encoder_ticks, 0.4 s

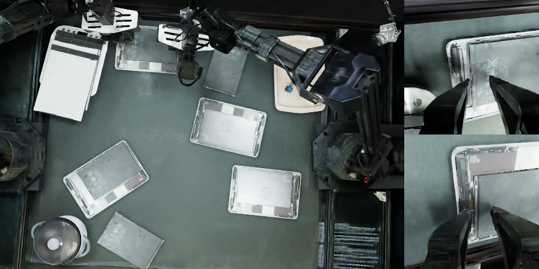R joints -36 41 -18 12 52 -129, 313 16 20, 2 29 -96, 4 96 29, 20. L joints 53 26 9 -15 47 -25, 330 159 20, -2 -25 -97, -6 -97 25, 22. Camera 6 -12 840, 7 -6 -100, 0 -100 6
1633,2513,1841,2182,2643,579,20,2649,2342,2155,1876,2586,1761,22

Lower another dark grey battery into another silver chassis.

1641,2514,1848,2187,2629,574,18,2636,2344,2159,1863,2575,1767,20
